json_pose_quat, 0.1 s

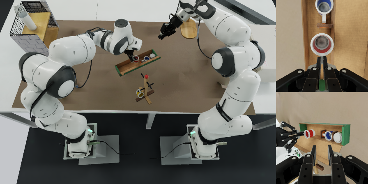R 593 -126 191, -31 64 -71, 30 -64 -71, 26. L 472 73 103, 5 -11 -99, -88 -47 1, 7. Camera -203 21 1079, 40 0 -92, 1 -100 0
{"right": {"position": [0.593, -0.126, 0.191], "rotation": [0.372, -0.902, -0.202, 0.087], "gripper": 0.026}, "left": {"position": [0.472, 0.073, 0.103], "rotation": [0.035, 0.856, -0.514, 0.048], "gripper": 0.007}}

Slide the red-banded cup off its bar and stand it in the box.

{"left": {"position": [0.471, 0.071, 0.103], "rotation": [0.032, 0.856, -0.512, 0.054], "gripper": 0.000}}
